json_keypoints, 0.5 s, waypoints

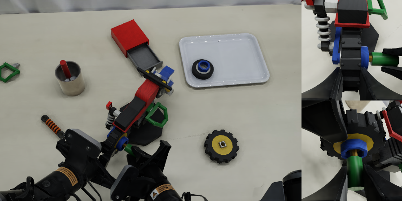R 199 26 84, 78 39 -49, 62 -49 60, 18. L 210 90 92, 64 -48 -60, -60 -80 1, 21. Camera -6 20 737, 47 -5 -88, -4 -100 4
{"right": {"points": [105.6, -20.6, 142.4, 187.2, 35.7, 72.3, 211.2, 16.7, 95.5]}, "left": {"points": [133.7, 148.6, 164.2, 197.6, 74.1, 92.1, 222.3, 106.8, 91.9]}}

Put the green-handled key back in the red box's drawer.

{"right": {"points": [122.1, -31.9, 154.6, 195.1, 31.4, 82.7, 209.7, 20.1, 90.4]}, "left": {"points": [134.1, 148.2, 164.3, 203.9, 82.0, 91.9, 216.0, 97.9, 91.8]}}
